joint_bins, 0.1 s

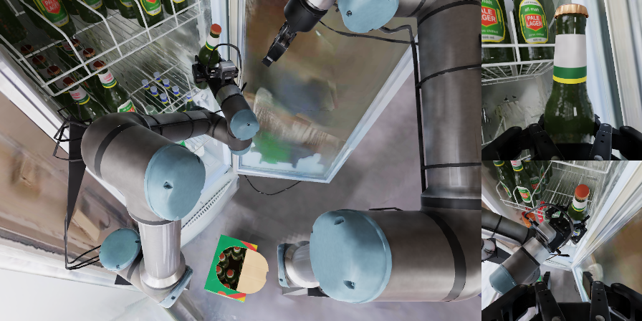R joints 93 -96 71 -75 -67 115, 438 -61 1277, 14 40 -91, 94 -33 0, 53. L joints -117 -109 -112 42 144 -170, 568 131 1159, 89 45 1, 44 -88 -16, 67. Camera -128 -7 1695, 51 1 -86, 5 -100 2

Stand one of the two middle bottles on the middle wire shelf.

127 125 132 127 128 127 153 130 128 128 128 126 128 77
